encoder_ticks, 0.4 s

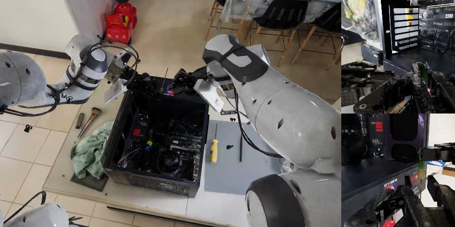R joints 18 13 -1 -112 62 123 -22, 576 22 284, 0 77 -64, 0 64 77, 30. L joints 42 11 -50 -123 -53 124 25, 544 81 263, -1 -77 -64, 2 64 -77, 11. Camera 56 -62 966, 51 10 -85, 19 -98 0
2253,2200,2031,776,2749,3453,1793,30,2521,2176,1482,650,1443,3455,2334,11

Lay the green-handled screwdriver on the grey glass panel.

2252,2208,2037,780,2779,3452,1774,30,2518,2178,1473,647,1416,3461,2336,0
